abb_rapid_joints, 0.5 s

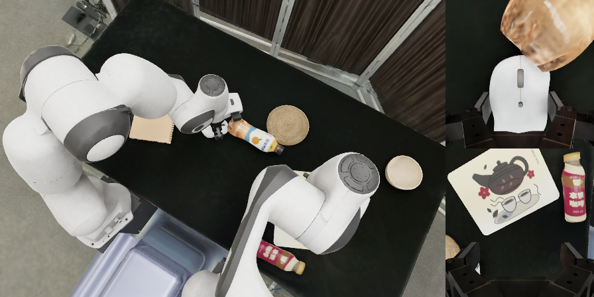R joints 0 -41 -1 -154 1 113 44, 328 -249 293, -1 2 -100, -100 -1 1, 85. L joints -16 16 -1 -146 1 162 -23, 430 115 22, 0 0 -100, -64 -77 0, 57. Camera 120 -135 1124, 23 16 -96, 58 -82 0
T_ROB_R: MoveAbsJ [0.4,-40.6,-0.7,-154.5,0.6,113.5,44.0], vmax, fine, tool0;
T_ROB_R: g_MoveTo 84.9;
T_ROB_L: MoveAbsJ [-16.5,16.1,-0.9,-146.1,0.9,162.2,-23.3], vmax, fine, tool0;
T_ROB_L: g_MoveTo 57.4;

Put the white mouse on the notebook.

T_ROB_L: MoveAbsJ [-16.6,15.3,-0.7,-146.5,0.9,161.8,-23.3], vmax, fine, tool0;
T_ROB_L: g_MoveTo 17.3;
